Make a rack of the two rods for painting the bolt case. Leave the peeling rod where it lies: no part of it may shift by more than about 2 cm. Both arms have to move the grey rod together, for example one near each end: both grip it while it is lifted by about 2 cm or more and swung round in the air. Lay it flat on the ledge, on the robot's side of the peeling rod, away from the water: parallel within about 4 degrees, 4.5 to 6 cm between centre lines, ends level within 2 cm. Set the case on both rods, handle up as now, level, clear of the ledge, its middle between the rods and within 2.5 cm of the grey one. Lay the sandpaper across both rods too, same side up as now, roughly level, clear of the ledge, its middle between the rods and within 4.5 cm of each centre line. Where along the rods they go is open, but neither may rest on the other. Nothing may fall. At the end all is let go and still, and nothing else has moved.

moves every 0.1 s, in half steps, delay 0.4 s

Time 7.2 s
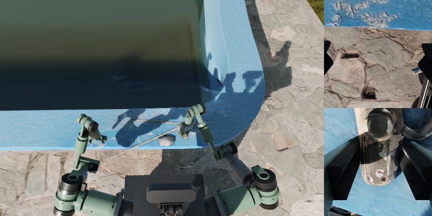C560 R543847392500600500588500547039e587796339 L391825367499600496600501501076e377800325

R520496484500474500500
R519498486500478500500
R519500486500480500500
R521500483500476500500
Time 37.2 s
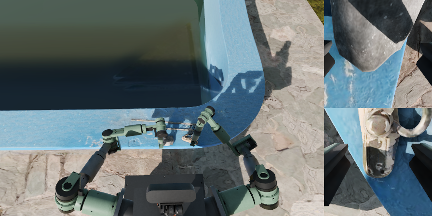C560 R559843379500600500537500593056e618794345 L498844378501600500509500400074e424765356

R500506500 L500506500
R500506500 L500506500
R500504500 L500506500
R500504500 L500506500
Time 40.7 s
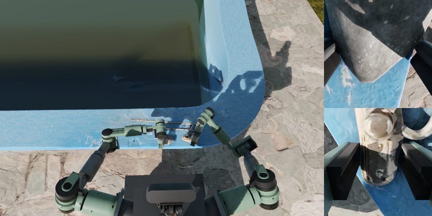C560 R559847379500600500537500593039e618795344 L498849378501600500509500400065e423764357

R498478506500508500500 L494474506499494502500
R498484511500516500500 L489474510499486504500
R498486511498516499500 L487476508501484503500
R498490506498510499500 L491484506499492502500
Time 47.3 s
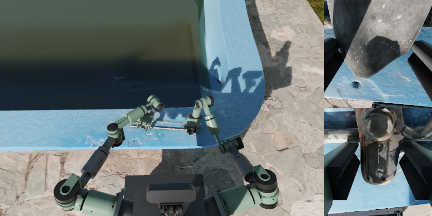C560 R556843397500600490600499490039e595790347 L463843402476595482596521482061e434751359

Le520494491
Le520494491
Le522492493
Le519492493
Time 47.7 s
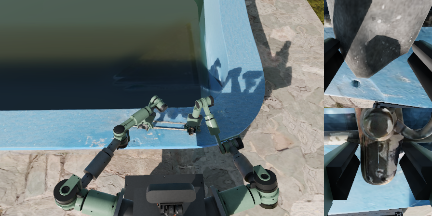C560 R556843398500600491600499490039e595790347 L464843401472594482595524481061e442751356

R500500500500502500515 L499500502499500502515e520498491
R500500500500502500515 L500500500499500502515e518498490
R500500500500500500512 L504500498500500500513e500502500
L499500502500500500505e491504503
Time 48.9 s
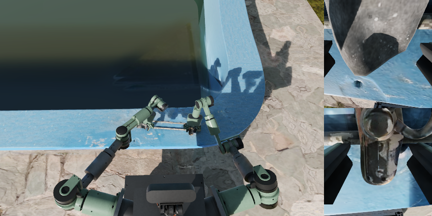C560 R556843398500600491600499490052e595790347 L464842402472594482595525481074e445750355

R500470500 L499470502
R502472501 L500470500
R502474501 L498474499
R499472502 L498474499
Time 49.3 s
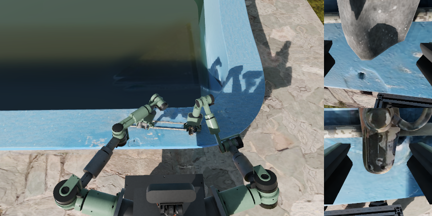C560 R556838397500600491600499490052e594789349 L464837402471594482595526481074e441748358

R499472502 L500472500
R500476500 L500478500
R500488500 L500490500
hold
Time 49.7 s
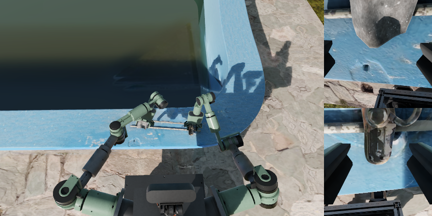C560 R556833397500600491600499490052e594786351 L464831402471594482595526481074e438745360

hold
hold
hold
hold
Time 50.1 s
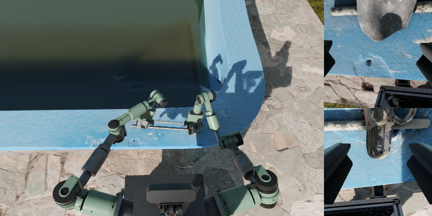C560 R556829397500600491600499490052e593785352 L463827402471594483595526481074e436743361

hold
hold
hold
hold
hold
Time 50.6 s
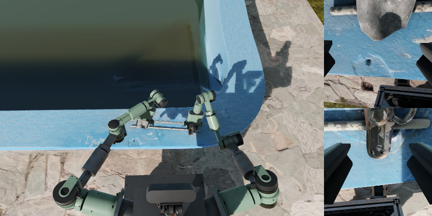C560 R556829397500600491600499490052e593785352 L464827402471594482595525481074e436743361

hold
hold
hold
hold
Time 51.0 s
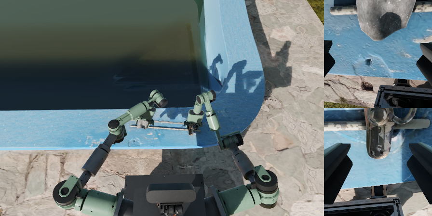C560 R556829397500600491600499490052e593785352 L464827402471594482595525481074e436743361

hold
hold
hold
hold
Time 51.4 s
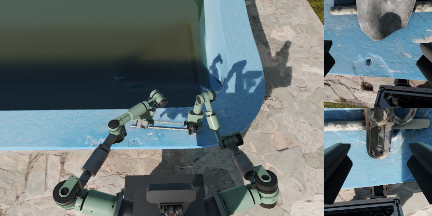C560 R556829397500600491599499490052e593785352 L464827402471594482595525481074e436743361

done
